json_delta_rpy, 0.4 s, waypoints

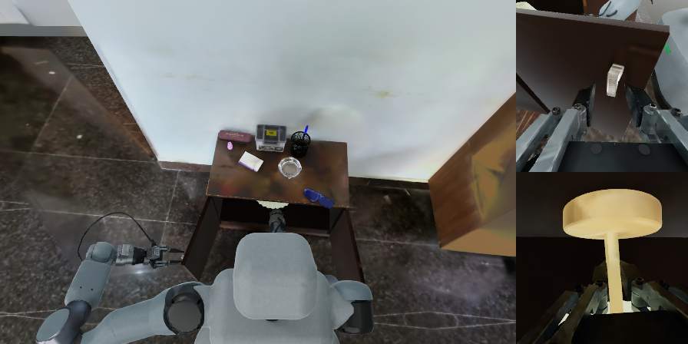R 608 -44 -283, 95 3 -31, -5 100 -6, 15. L 226 348 -77, 11 -89 -44, -99 -11 -2, 36. Camera -95 28 1207, 49 1 -87, 1 -100 -1

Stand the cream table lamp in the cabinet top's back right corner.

{"right": {"position": {"x": -2.1, "y": 0.5, "z": 24.3}, "rotation": {"roll": 0.1, "pitch": -0.1, "yaw": 0.0}, "grip": 0.00}, "left": {"grip": 0.36}}
